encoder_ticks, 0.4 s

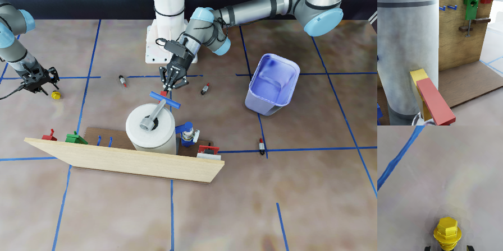R joints 34 -109 110 -53 113 27, 293 -528 40, -1 -1 -100, 59 -81 0, 46. L joints -10 -122 -93 -144 -55 -38, 402 -20 155, 69 -49 -53, -58 -82 0, 0. Camera 849 21 817, -42 6 -91, 5 100 4
2439,813,3296,1445,3335,2359,46,1929,658,992,414,1419,1620,0

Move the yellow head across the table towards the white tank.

2420,836,3249,1474,3323,2366,46,1960,690,981,397,1449,1618,0
